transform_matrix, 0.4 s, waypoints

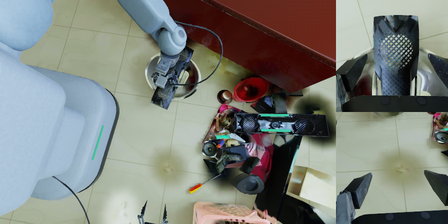R 362 -199 193, -3 80 -60, 100 5 2, 83. L 272 335 191, -5 -29 -96, -98 18 0, 92. Camera 357 65 1002, -5 19 -98, 97 23 0
right matrix: -0.049 0.998 -0.031 0.362 0.596 0.054 0.801 -0.199 0.801 0.021 -0.598 0.193; gripper: 0.083
left matrix: -0.174 -0.983 -0.054 0.272 -0.940 0.182 -0.289 0.335 0.294 0.000 -0.956 0.191; gripper: 0.092

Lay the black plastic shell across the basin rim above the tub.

right matrix: -0.050 0.998 -0.031 0.362 0.596 0.055 0.801 -0.199 0.801 0.021 -0.598 0.193; gripper: 0.082
left matrix: -0.178 -0.983 -0.055 0.269 -0.938 0.186 -0.293 0.323 0.298 -0.001 -0.954 0.194
